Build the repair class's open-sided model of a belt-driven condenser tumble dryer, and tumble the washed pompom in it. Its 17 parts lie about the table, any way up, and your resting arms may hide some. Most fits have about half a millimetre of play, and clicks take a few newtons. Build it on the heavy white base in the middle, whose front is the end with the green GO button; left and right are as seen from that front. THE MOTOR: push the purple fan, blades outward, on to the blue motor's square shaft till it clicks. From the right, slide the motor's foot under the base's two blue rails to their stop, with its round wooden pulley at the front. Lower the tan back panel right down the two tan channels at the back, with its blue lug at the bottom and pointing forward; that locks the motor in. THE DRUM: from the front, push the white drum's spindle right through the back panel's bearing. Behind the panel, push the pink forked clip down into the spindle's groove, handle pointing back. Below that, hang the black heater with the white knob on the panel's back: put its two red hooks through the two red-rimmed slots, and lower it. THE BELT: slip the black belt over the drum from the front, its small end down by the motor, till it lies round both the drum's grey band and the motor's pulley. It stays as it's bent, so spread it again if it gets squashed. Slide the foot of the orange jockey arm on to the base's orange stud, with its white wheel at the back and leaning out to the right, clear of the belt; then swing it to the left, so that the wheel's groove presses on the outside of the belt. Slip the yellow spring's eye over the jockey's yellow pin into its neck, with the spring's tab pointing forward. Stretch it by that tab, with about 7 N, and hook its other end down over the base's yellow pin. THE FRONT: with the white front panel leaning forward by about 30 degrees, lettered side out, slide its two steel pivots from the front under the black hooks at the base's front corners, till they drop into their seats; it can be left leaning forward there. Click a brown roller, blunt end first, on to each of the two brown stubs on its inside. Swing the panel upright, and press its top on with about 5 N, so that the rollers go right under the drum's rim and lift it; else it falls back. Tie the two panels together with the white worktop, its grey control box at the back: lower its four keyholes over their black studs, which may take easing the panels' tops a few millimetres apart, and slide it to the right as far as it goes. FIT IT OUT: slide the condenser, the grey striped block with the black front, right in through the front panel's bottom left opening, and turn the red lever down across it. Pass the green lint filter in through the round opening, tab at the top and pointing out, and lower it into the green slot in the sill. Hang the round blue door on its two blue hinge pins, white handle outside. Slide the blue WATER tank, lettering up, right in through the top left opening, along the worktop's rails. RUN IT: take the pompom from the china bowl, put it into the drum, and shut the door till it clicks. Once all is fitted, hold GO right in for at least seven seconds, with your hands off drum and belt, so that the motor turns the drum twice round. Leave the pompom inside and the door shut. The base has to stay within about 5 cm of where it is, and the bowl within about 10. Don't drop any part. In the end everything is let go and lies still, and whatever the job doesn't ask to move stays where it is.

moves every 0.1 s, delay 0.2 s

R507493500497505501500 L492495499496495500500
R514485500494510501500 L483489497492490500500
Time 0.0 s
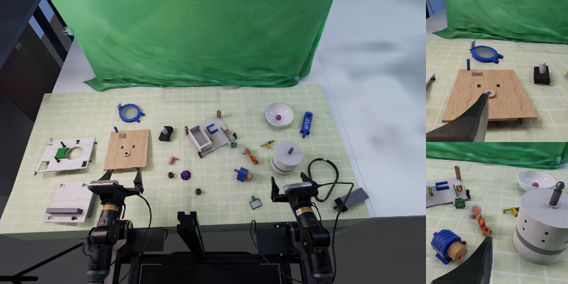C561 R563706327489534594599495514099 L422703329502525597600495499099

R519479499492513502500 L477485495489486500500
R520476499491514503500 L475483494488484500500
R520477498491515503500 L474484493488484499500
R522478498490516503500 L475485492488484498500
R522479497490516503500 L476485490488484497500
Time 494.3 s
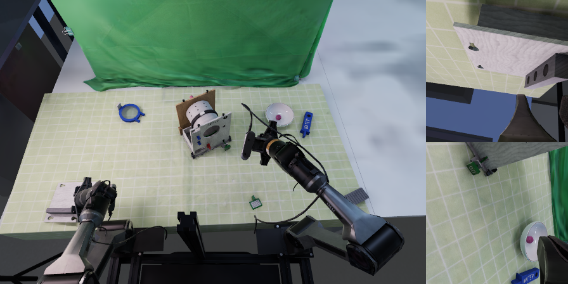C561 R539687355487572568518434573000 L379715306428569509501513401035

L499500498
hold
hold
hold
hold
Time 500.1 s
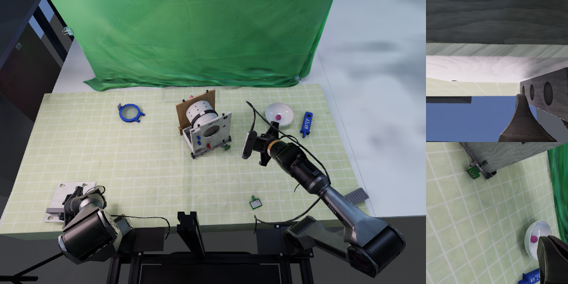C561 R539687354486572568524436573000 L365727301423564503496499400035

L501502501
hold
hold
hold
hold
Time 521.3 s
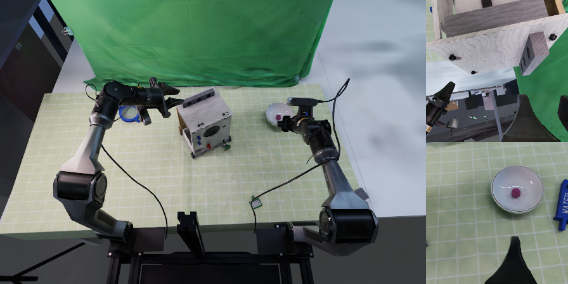C561 R574691373506578563600499491052 L470666381572554544463477590032

R531520486492511501510 L499500489508508509500
R538522484491513502506 L499499488510509511500
R526518486493509502500 L500500491508507508500
R525518484493509502500 L500502491507507508500
R528520481493511502500 L499502490508508509500
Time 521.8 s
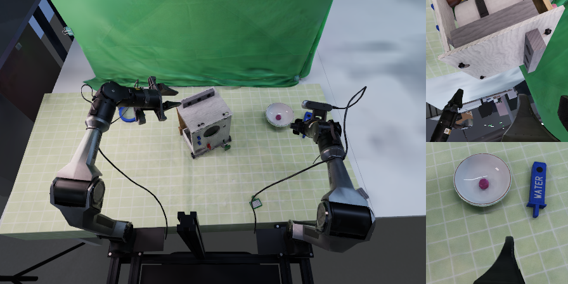C561 R588696370515582556597499476062 L469664377570556544474463589032

R534522478492513502500 L498503487509509511500
R524518483493509502500 L499504490506507508500
R523518481493509502500 L499505490506507509500
R526519477492511503500 L498506490507508510500
R532522473492514504500 L498505488509509511500
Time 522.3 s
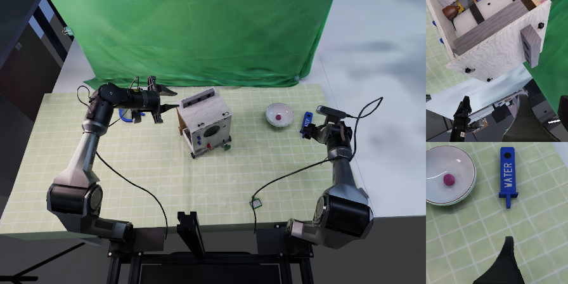C561 R599701365520585549593499463062 L468662374568558545485452586032

R521518478493510503500 L499506490506507508500
R519518477493510504500 L499506490506507508500
R522519473493511504500 L498506490507507510500
R527521468492514505500 L497505489509509512500
R517518475494510504500 L498505492506507509500
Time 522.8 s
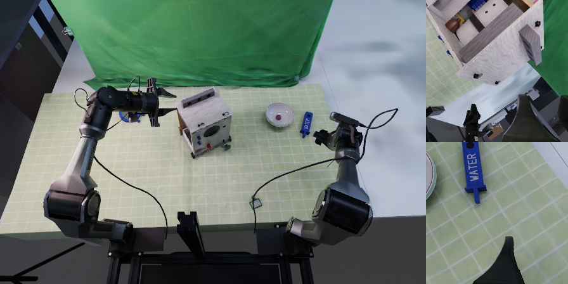C561 R611706357525588540586499449062 L467661371566560545498442581032

R516517474494510505500 L497506492506507509500
R518518470494512505500 L497506490507508510500
R522520465493514506500 L496506488508509511500
R521522461493515507500 L495505488509510512500
R519522460493515507500 L495506488509510513500
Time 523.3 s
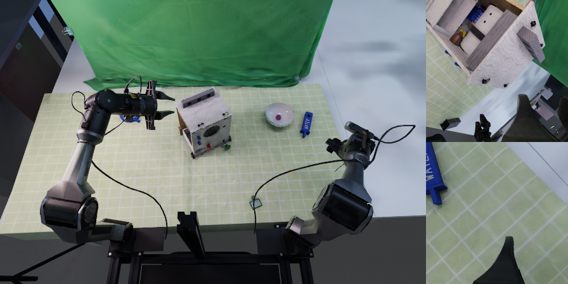C561 R621711347528591531576499434062 L466660367562562547512433573032

R517521460493514507500 L495506489509510513500
R514520459493514507500 L495507489509510513500
R513520458494515508500 L494506489509510513500
R510520459494515508500 L495507489509509513500
R507520458494515508500 L494506489509509513500
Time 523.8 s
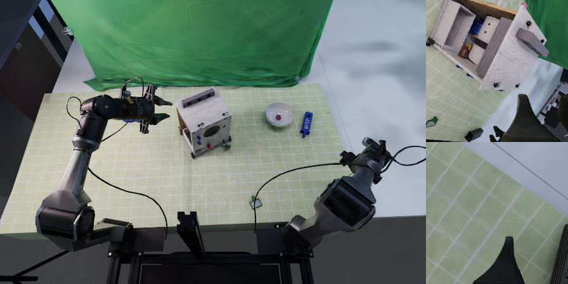C561 R631717333527594519560499420062 L463660363558565549530427561032

R505520456495515509500 L493506489509510513500
R503519459495514509500 L493506491509509513500
R499514472496509507500 L493506489510511515500
R495509485497504505500 L491506488511512516500
R493506493498502504500 L489506487512513518500
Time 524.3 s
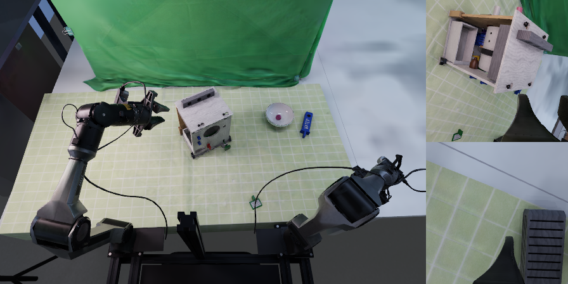C561 R637722318523597510543499410062 L461660358554567551548426547032

R492506495498501504500 L489507486512513519500
R492506495498501504500 L489507486512513520500
R492505495498501503500 L488507487512513520500
R493504496 L487508488512513520500
R495503497 L487508488512513520500
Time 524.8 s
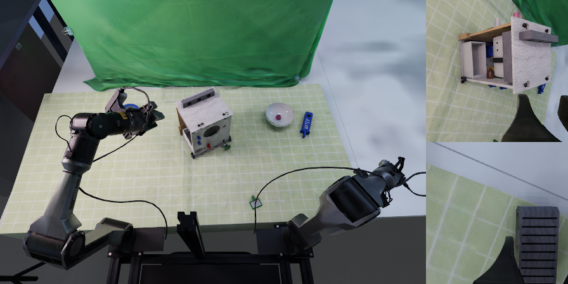C561 R636723317522597509542499409062 L456659353546569555570433524032

R498501499 L487508488512513520500
L487507489512513520500
L486507491512513520500
L486507492512513520500
L486508492512513520500
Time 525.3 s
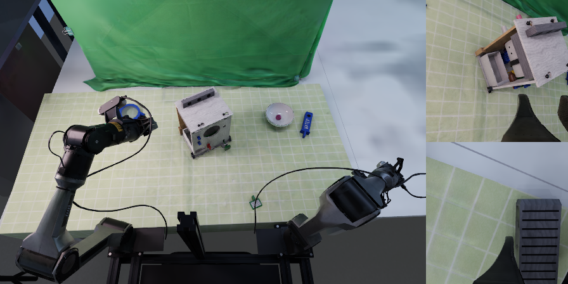C561 R635724316520598508541499409062 L451660347538571559587452501032

L486508492512513520500
L486509493512512521500
L487510494511512520500
L491508497508509515500
L493509499506507511500
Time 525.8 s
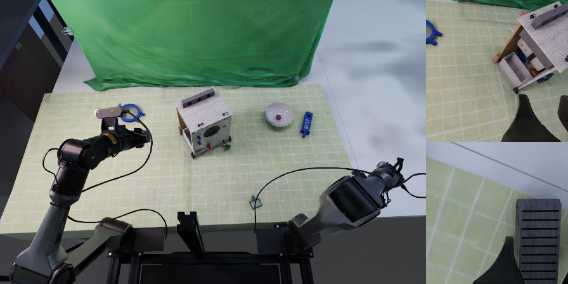C561 R635724316520598508541499409062 L445663342530570564595477480032

L496510500505505508500
L496511500504504508500
L496511501504504507500
L496511501504504507500
L496511501504504507500
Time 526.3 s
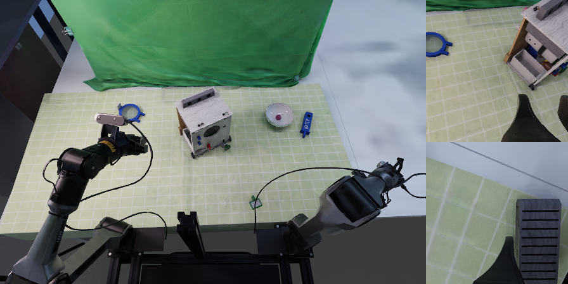C561 R635724316520598508541499409062 L442666340527570567596489473032

L497509501503503506500
L498506502502503505500
L499504503502502503500
L500503503502502502500
L500503503
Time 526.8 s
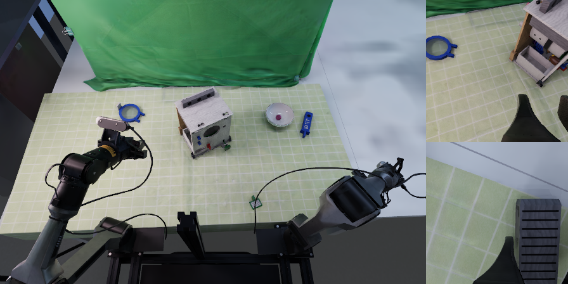C561 R635724316520598508541499409062 L441668339526569567595495469032

L501503503
L501503503
L500501502
L500500501
hold
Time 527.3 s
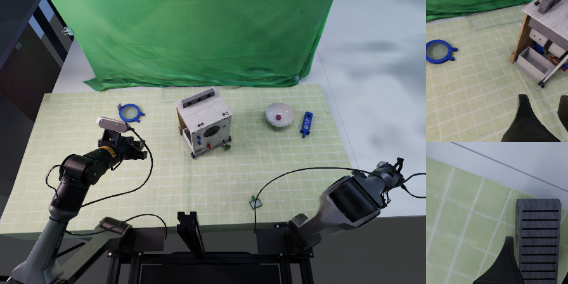C561 R635724316520598508541499409062 L441668340526568569595496468032

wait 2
R502507501
R505514501501500500500
R505513501
R506515502
R506515502502500500500
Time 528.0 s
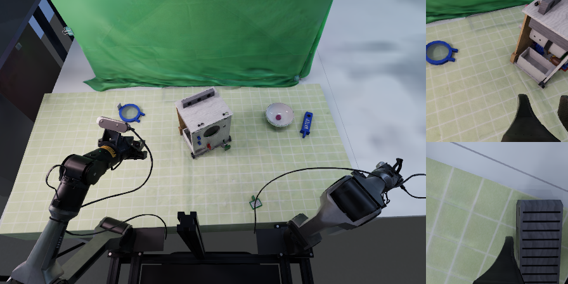C561 R635726316520598508541499409062 L441668340526568569595497468032

R506515501
R505512501
R504510501
R504511501
R503512500
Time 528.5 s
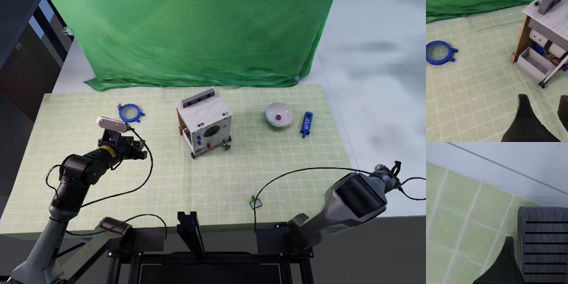C561 R637730317521597509542500409062 L441668340526568569595497468032

R503512500
R503510500
R503507501
R502504500
R502503500
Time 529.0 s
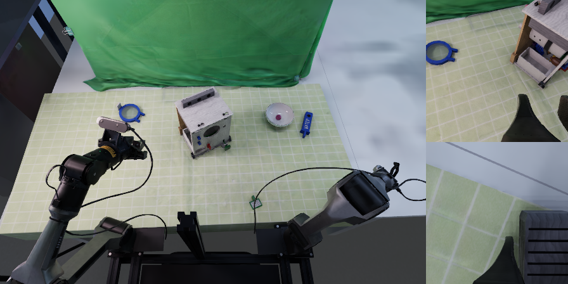C561 R637733317521597509542500409062 L441668340526568569595497468032

R502503500
R502503500
R501502500
hold
hold
hold
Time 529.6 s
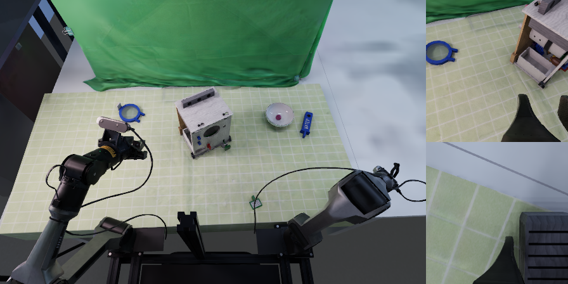C561 R638734317520597510541500409062 L441668340526568569595497468032

R500500500500500500471
R500500500500500500471
R500500500500500500484
R500500500500500500490
R500500500500500500490
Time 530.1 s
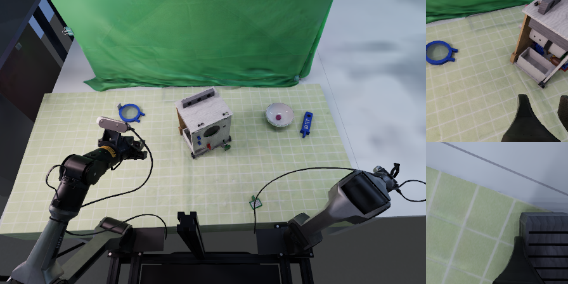C561 R638734317520597510541500409045 L441668340526568569595497468032

R500500500500500500489
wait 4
R500497500
R499494500
R499486500
R499478500
R502471508500499500490
R505468516501498499490
R507471529501496498490
R506475538501495498490
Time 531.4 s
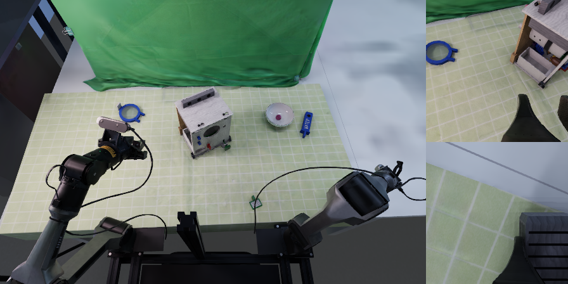C561 R638729318518598509542500409045 L441668340526568569595497468032

R505479538501495499490
R503485538500495500490
R501488540499495500490
R500488541499495500490
R498489542500495499490
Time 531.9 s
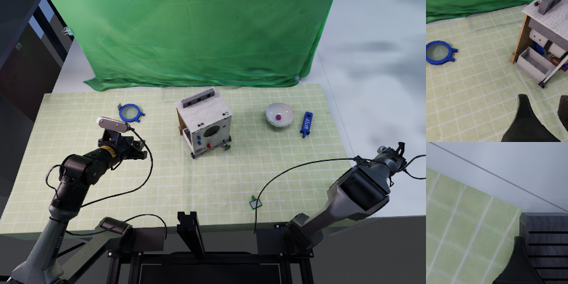C561 R640722333519598512549501413045 L441668340526568569595497468032

R495490542500495499490
R494491542499496499490
R492492542499496499490
R490493542499496499490
R489494540500496499490
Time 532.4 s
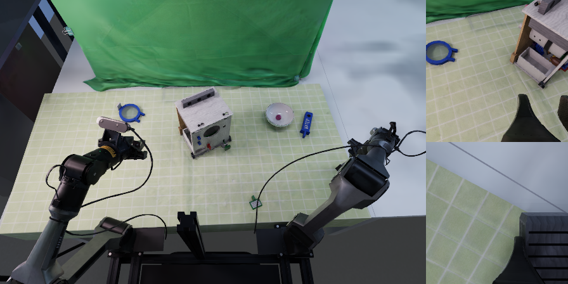C561 R638721351518598513555501416045 L441668340526568569595497468032

R486496540500496499490
R484497540500496499490
R484497539500496499490
R484499536500496499490
R484500532500496499490
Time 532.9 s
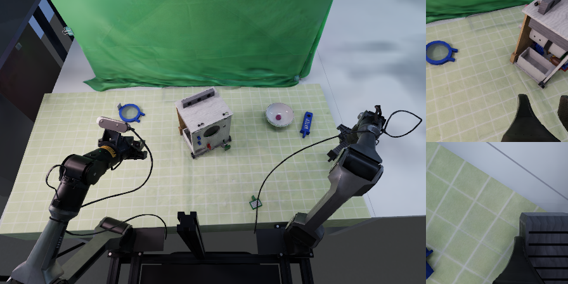C561 R633722368516598514560501420045 L441668340526568569595497468032

R486500526499497499490
R490504518
R494506512
R497506508
R499501506
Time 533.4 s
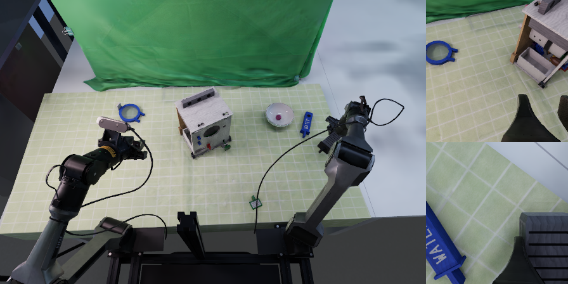C561 R627726377515598513564500423045 L441668340526568569595497468032

R500500506502500497490
R501500505502499497490
R500503503
R500504502
R499505502
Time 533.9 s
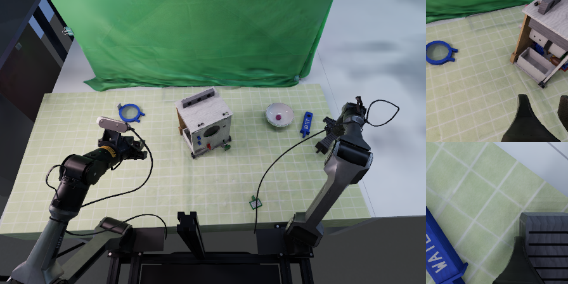C561 R627729379516598514564500423045 L441668340526568569595497468032

R499504502
R499500502
R499498502
R499496502
R499496502
